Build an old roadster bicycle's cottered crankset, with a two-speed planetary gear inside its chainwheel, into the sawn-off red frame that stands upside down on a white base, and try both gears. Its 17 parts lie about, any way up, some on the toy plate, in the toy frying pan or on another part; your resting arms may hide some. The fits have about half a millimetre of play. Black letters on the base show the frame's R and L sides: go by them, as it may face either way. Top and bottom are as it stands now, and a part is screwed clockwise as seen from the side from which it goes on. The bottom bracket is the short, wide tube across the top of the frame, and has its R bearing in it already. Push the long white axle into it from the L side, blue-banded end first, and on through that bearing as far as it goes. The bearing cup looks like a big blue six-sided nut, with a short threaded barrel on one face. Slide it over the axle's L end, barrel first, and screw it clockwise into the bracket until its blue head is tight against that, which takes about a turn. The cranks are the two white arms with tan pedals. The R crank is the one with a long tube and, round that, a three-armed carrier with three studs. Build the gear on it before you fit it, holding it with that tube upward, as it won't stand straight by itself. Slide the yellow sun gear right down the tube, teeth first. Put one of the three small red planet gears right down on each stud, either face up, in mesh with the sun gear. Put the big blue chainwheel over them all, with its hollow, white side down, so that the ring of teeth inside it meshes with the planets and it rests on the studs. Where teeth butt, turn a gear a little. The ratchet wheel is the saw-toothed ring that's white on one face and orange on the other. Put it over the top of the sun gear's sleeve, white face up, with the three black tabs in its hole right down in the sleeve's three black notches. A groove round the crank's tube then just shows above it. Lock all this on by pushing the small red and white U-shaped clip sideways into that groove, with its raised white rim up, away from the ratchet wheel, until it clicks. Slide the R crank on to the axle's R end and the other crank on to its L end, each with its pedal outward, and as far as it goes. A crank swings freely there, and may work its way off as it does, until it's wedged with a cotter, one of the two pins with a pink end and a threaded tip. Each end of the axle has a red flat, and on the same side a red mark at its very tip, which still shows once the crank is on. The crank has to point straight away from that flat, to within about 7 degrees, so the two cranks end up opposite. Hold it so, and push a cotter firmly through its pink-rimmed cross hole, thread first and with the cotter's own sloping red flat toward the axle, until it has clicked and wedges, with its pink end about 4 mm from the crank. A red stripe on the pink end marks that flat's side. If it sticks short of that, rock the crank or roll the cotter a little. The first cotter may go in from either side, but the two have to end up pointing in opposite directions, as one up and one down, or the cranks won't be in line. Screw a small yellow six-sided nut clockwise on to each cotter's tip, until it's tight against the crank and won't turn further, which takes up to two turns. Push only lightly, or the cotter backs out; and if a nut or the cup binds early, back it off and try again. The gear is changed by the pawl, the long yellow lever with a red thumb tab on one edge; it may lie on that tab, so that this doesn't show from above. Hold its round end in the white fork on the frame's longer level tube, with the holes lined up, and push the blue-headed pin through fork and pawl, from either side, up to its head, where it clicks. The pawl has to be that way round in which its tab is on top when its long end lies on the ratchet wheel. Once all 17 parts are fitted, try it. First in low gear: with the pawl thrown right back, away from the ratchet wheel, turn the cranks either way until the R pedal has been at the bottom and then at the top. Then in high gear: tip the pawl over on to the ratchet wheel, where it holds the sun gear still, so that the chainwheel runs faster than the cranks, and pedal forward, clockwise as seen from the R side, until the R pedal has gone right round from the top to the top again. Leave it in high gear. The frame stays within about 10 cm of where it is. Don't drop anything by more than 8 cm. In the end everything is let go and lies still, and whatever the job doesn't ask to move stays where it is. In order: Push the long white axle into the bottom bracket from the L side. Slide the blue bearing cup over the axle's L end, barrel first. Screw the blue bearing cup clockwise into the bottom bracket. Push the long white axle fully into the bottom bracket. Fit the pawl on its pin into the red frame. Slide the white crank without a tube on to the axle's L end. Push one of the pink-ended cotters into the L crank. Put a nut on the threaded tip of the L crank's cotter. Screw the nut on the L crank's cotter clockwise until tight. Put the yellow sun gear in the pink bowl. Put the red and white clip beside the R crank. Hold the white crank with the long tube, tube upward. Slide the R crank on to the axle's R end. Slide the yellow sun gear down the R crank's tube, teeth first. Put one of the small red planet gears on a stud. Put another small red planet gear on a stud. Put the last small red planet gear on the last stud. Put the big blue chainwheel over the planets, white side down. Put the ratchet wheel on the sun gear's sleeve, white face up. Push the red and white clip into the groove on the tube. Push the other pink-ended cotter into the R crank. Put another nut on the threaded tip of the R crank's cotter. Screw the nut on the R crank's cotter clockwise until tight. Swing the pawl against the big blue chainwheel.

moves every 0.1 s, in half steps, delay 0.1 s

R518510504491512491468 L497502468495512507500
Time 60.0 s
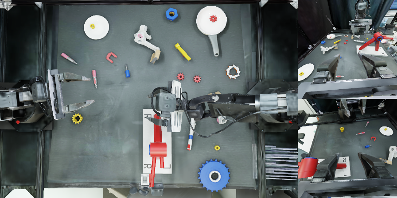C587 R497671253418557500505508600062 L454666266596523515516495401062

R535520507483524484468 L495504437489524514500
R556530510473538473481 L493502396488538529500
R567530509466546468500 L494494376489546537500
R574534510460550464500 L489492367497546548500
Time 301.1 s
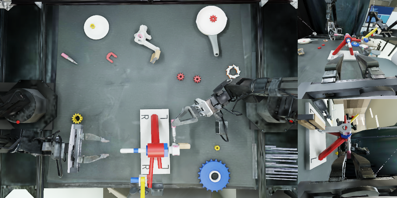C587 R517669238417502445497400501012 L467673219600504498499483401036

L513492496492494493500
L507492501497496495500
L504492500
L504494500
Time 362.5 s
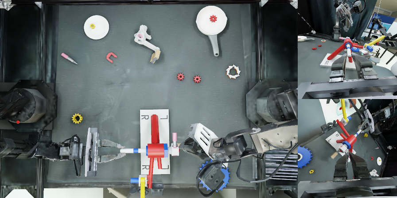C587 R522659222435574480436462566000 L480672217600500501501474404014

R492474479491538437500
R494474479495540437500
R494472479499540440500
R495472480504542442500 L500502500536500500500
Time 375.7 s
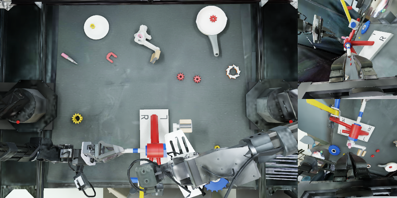C587 R520651216498599487472512595000 L479672217600500502501591459014

R497490508
R502494504
hold
hold
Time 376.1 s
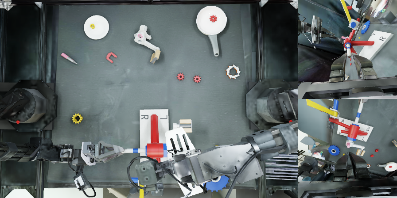C587 R520649218496599486473512596000 L479672217600500502501591459014

hold
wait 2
R517520498503490501500 L499502498464502500500
R536540495504480500500 L499502498426500499500
R563564491507466501500 L500502500404500501500
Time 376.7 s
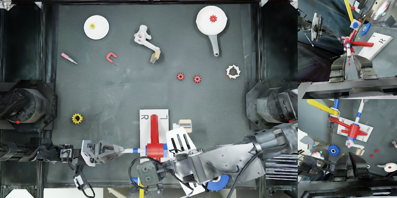C587 R521650218496599486470512595000 L479672217600500502501584446014

R579580487507458501500 L501500497402500500500
R588590483509452500533 L500502500402502500500
R590594484511452499533 L501500502401502498500
R589594486511452499523 L498500501402502500500
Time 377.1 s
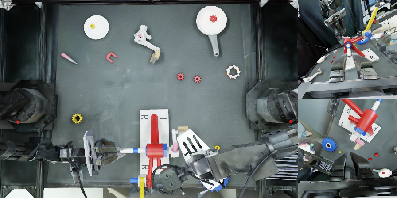C587 R533663217497599489447508584018 L480672217600500502502533406014

R590596488511454499505 L498500501402502500500
R590596488511454499500 L497500504402502500500
R593598489510452497500 L497500504403500499500
R591596490510452497500 L497500504403500499500
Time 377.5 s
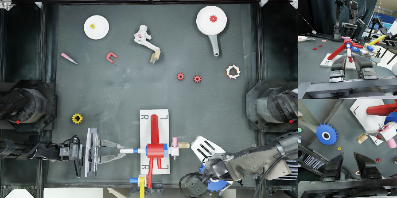C587 R548677215499600494425503566032 L480672217600500502502466406014

R589594491510454497500 L497502504403500499500
R575582494510462497500 L497500504403500499500
R563566497510468497500 L497502504406502500500
R542544503507482496500 L498502505406502500500
